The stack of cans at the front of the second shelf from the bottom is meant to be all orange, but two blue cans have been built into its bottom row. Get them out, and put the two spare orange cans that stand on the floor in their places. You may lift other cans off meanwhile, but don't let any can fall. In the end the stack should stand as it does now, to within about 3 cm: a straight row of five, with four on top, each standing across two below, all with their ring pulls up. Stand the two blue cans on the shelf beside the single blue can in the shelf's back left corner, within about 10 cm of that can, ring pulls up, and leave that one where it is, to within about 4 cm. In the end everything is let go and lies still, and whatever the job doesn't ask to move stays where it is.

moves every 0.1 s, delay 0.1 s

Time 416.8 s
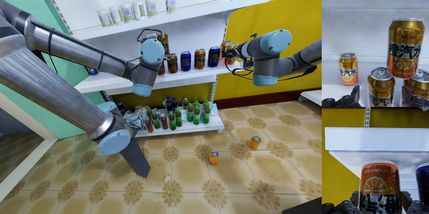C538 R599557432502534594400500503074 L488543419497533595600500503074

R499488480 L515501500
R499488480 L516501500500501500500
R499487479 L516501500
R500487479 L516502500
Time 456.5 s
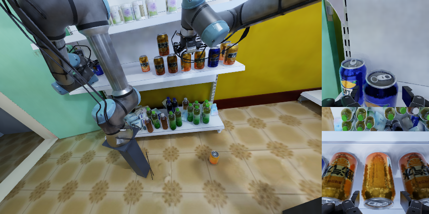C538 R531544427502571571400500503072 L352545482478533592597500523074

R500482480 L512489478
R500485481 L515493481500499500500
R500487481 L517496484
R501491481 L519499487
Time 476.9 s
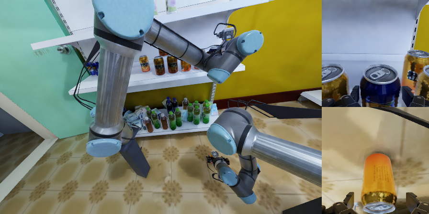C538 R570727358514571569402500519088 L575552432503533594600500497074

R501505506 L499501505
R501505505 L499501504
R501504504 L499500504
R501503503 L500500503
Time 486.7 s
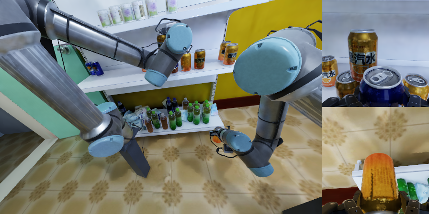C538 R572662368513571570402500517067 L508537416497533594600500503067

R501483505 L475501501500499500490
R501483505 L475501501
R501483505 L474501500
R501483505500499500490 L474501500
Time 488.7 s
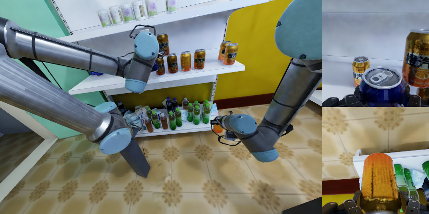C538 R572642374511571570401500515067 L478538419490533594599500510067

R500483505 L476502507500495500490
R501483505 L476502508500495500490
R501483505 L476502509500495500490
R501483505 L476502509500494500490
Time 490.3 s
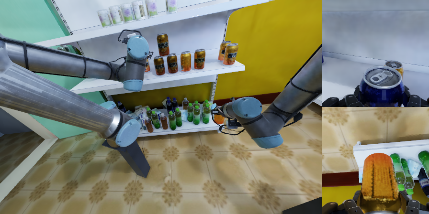C538 R573626379510570570401500513067 L456539427474533591596500528067

R501483505 L477502510500495500490
R500483505 L477502510500495500490
R500482506500499500490 L477502510500496500490
R500482506 L477502510500496500490
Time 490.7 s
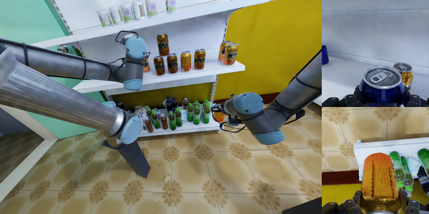C538 R573622380509571570401500513067 L451540430470533590595499532067

R500482506 L477502510500496500490
R501482506 L477502510500496500490
R501482506 L477502510500496500490
R501483506 L477502510500496500490
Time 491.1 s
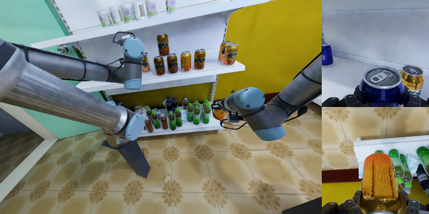C538 R573618381509571570401500512067 L445540433467533589594499535067

R500483506 L477502510500496500490
R500483506500499500490 L477503510500496501490
R500483505 L478503510500497501490
R500482505 L478503510500497500490
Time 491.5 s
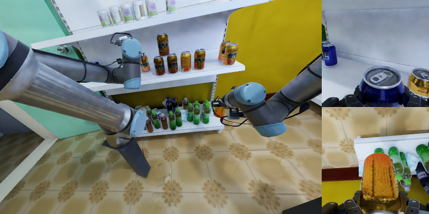C538 R573614383509571570401500512067 L440540435464532587592500538067

R501482505 L478503511
R501482506 L478502511500498500490
R501482506 L477502511500498500490
R501483506500499500490 L478502510
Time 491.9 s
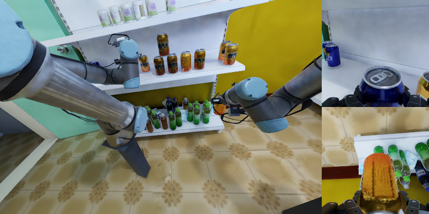C538 R573610384508571570401500511067 L435541438462533587591500540067

R500483506 L478502510
R500483506 L478503511
R500482505 L478503511
R500482505 L478503511
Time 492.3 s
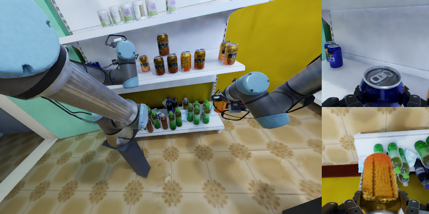C538 R573607385508571570401501511067 L429541440461533586591500542067

R501482505 L478503511500499500490
R501482506 L478503511
R501482506500499500490 L478503511
R501483506 L479503511
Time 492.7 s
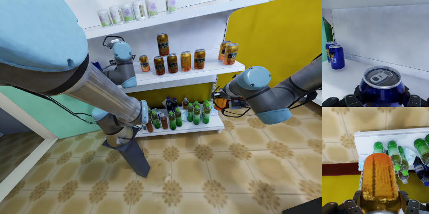C538 R573602386508571570401501510067 L424542443460533586591500542067

R500483506 L479503511
R500483505 L479503512500501500490
R500482505 L479503512
R500482505 L479503512500502500490
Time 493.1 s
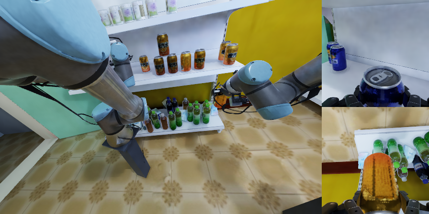C538 R574599388507571570400501509067 L419543446460533586591500542067

R501482506 L479503512
R501482506500499500490 L479503512500502500490
R501482506 L479503512
R501482506 L479503511500502501490
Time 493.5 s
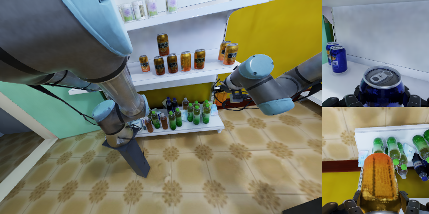C538 R574595389507571570400501509067 L414543449461533586591499541067

R501482505 L479503511
R500482505 L479503510500503501490
R500482505 L478503510
R500482505500499501490 L478503510500503500490
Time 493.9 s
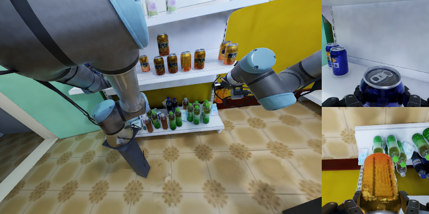C538 R574591390506571570400501509067 L409544452463533587592500540067

R501482506 L478503510500503500490
R501482506 L478503510500503500490
R501482506 L478503510500503500490
R501483506 L479503510
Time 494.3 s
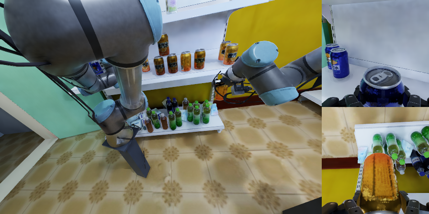C538 R574587391506571570400500508067 L403544455465532588593500537067

R500483505 L478503509500503500490
R500483505 L478503508500503500490
R500482505500499500490 L477502508500503500490
R501482505 L477502507500504500490
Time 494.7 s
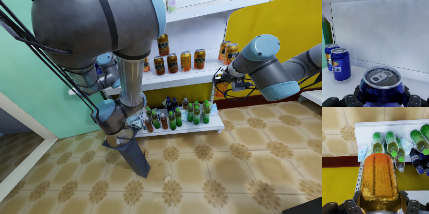C538 R574583393505571570400500508067 L398545457467533588594500535067

R501482506 L477502507500504500490
R501482506 L476501507500504500490
R501482506 L476501507500504500490
R500482505 L477501507500503500490
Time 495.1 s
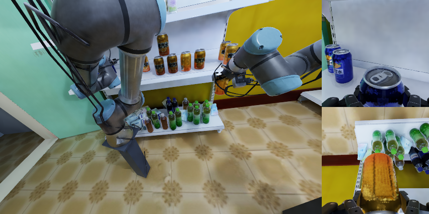C538 R574579394505571570400500507067 L392546459469533589595500532067

R500482505 L477500507500503500490
R500482505500499500490 L477500506500503500490
R501482505 L476500505500504500490
R501482505 L476500504500504500490
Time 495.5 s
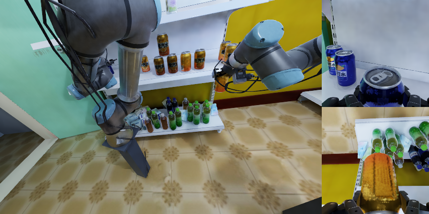C538 R574575395505571570400500507067 L387546460472533590595500530067

R501482506 L476500504500504500490
R501482506 L476500504500504500490
R501482506 L476500504500504500490
R501482505 L476500504500504500490
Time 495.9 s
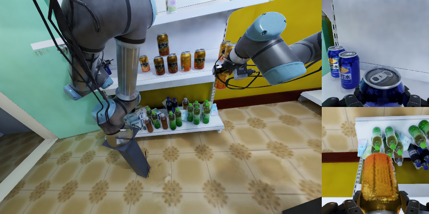C538 R574571396504571570400500506067 L381546461475533591596500527067

R501482505500499500490 L476499503500504500490
R500482505 L476499503500505500490
R500482505 L476499502501505500490
R500482505 L475499502501505500490
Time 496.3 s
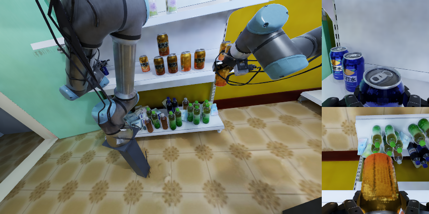C538 R575567398504571570400500505067 L375546462478533592597500524067

R501482506 L475499502501505500490
R501482506 L475499502500504501490
R501482506501499500490 L475499502500504501490
R501482505 L476499502500504501490
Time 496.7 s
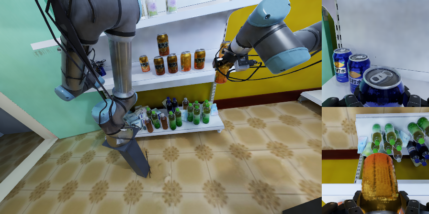C538 R575563399504571570400500505067 L369546463481533593598500520067

R501483506 L476499502500504500490
R500483506 L476499502500505500490
R500483507 L476499501500505500490
R500483507 L476499501500505500490
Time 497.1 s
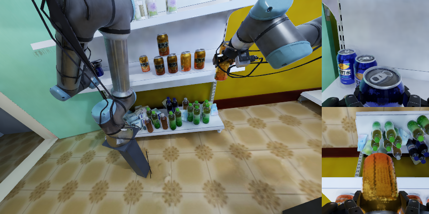C538 R575559400503571571400500504067 L363546463484533593599500517067

R500483507 L476499501500504500490
R500483508 L476499502500504500490
R500484509500499500490 L476500502501504500490
R500484509 L476500502501504500490
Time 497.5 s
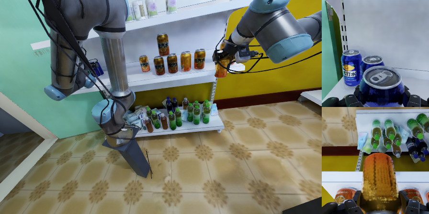C538 R575555402503571571400500504067 L358546464488533594599500513067

R500484510 L476500502501505500490
R500484510 L476499502500505500490
R500485511 L476499501500505500490
R500487512 L476499501500505500490
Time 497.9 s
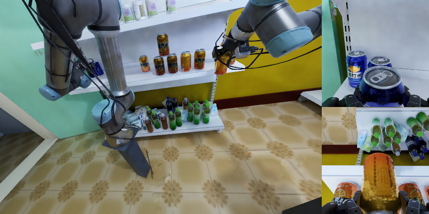C538 R575552404502571571400500503067 L352546464491533594600500509067

R499489513 L476499501500504500490
R499491514 L476499502500504500490
R499493511 L482499501500503500490
R499494511 L483499501500503500490
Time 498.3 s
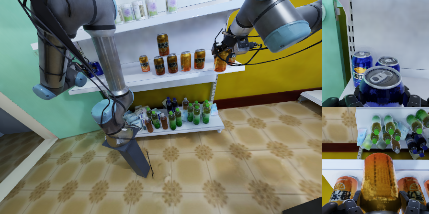C538 R575549407502570571400500503067 L346546465495533594600500506067

R499496510 L484499501501503500490
R499497511 L484499501501503500490
R499497511 L484499501501503500490
R499498510 L485499501
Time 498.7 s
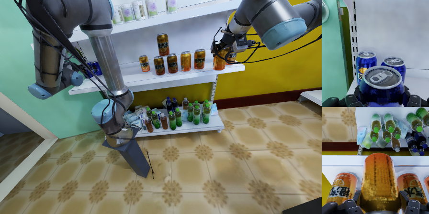C538 R574548410502570571400500503067 L342546465497533594600500503067

R499498510 L486499501500503500490
R499498509 L487499501
R499498508 L489499501
R499498507 L490499501
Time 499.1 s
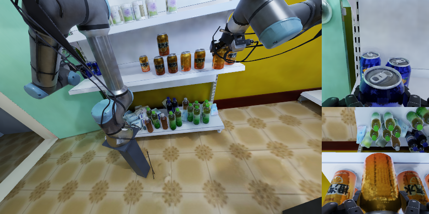C538 R574547412502570571400500503067 L339546465499533594600500501067

R500499507 L491499501500502500490
R500499506 L492499501
R500499505 L492499500
R500499505 L493499500
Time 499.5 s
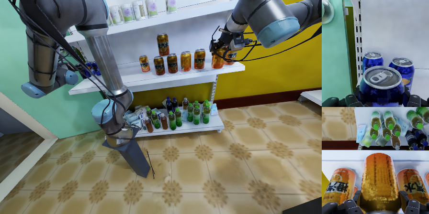C538 R574547414502570571400500503067 L336545465500533594600499500067

R500499504 L495500500
R500499503 L495500500501501501490
R500500503 L496500500
R499500503 L496499500
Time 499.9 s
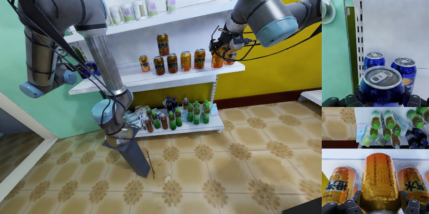C538 R574547415502570571400500503067 L335546465501533594600500499067

R499500503 L496499500
R499500503 L496499500500501500490
R500500503 L496499500
R500500503 L496499500
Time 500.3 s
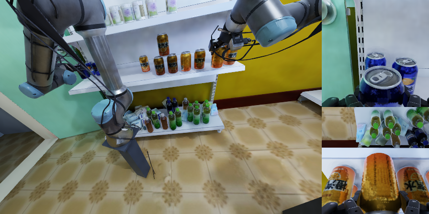C538 R574547416502571571400500503067 L334546465501533594600500499067

R500500502 L496499500
R500500502 L496499501
R500500502 L496499501500501500490
R500500502 L496499501
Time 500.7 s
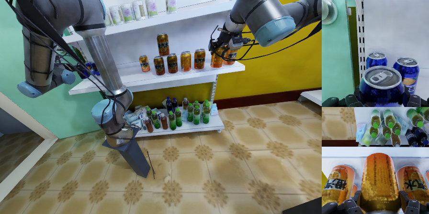C538 R574547416502571571400500503067 L333545466502533594600500498067

R500500502 L496499500
L497499500
L498500500
hold
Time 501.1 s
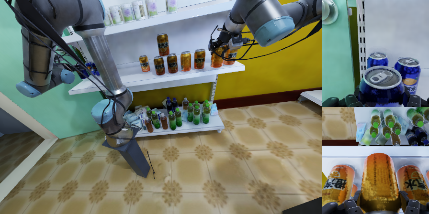C538 R574547417502571571400500503067 L332545466502533594600500498067

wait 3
R499502506 L500500505
R498504511 L500502510
R497506516 L501503514
R497506518 L501504516
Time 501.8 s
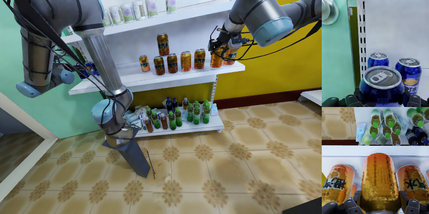C538 R573547418502571571400500503067 L332546467502533594600500497067

R497505519 L501505516
R498504518 L501505516
R499503517 L501505515
R500503516 L501504513
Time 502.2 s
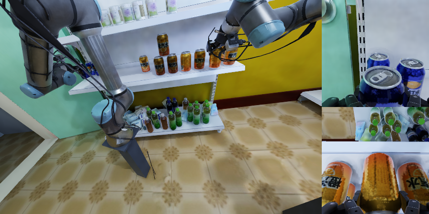C538 R573549422502571571400500503067 L332547470502533594600500497067

R500502515 L501504512
R500502513 L501504511
R500502512 L500503510
R500501511 L500503509
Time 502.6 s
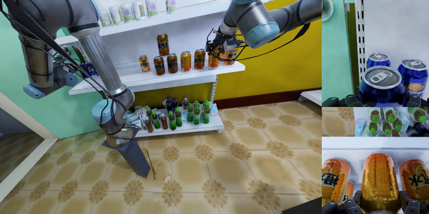C538 R573549426502571571400500503067 L332548473502533594600500497067

R500501510 L500503508
R500501509 L500502507
R500501508 L501502507
R500501507 L501502506
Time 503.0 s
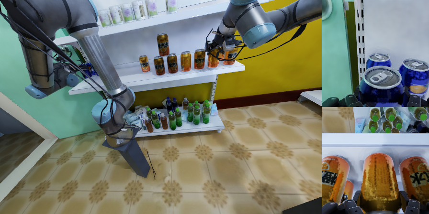C538 R573550428502571571400500503067 L332548475502533594600500497067

R500500507 L501502506
R500500506 L501502505
R500500505 L500501504
R500500504 L500502503
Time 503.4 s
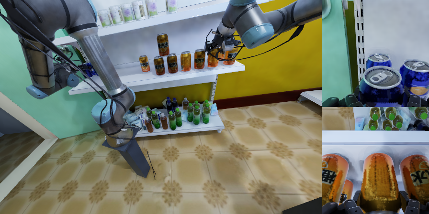C538 R573550430502571571400500503067 L332549476502533594600500497067

R500501504 L500502503
R500501503 L500502503
R500502504 L501502503
R500502504 L501502503
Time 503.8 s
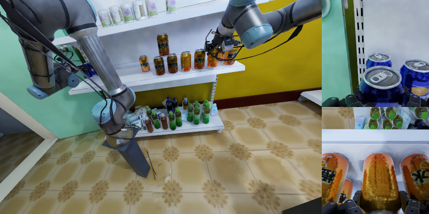C538 R573550430502571571400500503067 L332549477502533594600500497067

R500502504 L501502503
R500502504 L500502503
R500502504 L500503503
R500503503 L500503503
